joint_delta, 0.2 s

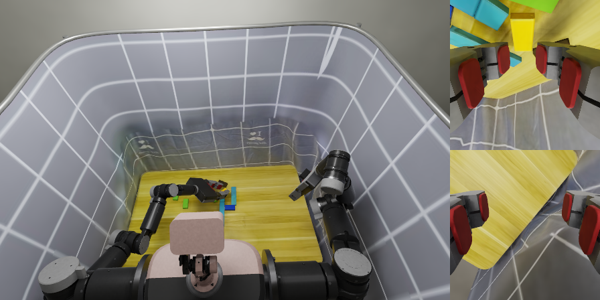R joints -27 78 -117 122 58 -148 -157, 421 -411 269, 30 -1 -95, 63 -75 21, 105. L joints 31 105 91 32 -22 -60 46, 561 -47 35, 41 -53 -74, 80 60 2, 40. Camera -125 -63 1226, 64 0 -77, -3 -100 -2

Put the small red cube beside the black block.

R500500500500500500500501 L494501500520506477487536
